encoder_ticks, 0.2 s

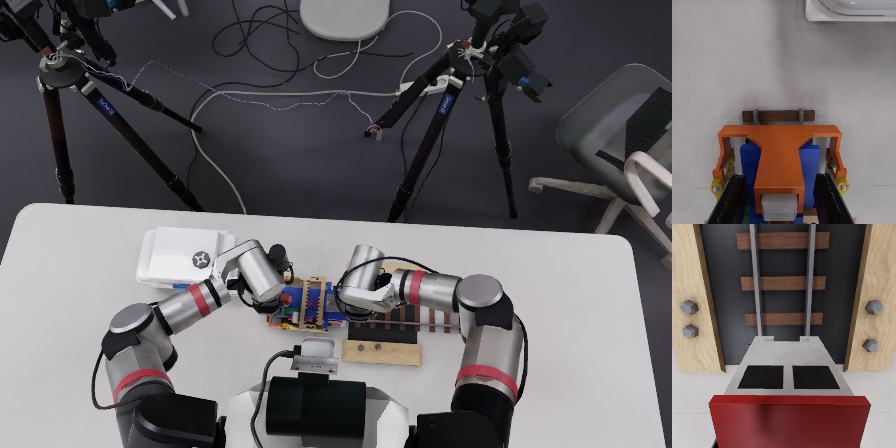R joints -78 -36 85 -85 113 -66 -105, 328 -65 107, 0 0 -100, -100 3 0, 46. L joints -52 40 -51 -91 48 81 -52, 337 152 108, 0 1 -100, 100 -3 0, 45. Camera 46 -34 1358, 37 2 -93, 5 -100 -1
1162,1636,3010,1078,3338,1300,852,46,1454,2506,1471,1014,2597,2974,1460,45

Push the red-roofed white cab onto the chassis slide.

1162,1636,3010,1078,3338,1300,852,0,1457,2502,1469,1023,2596,2966,1464,43
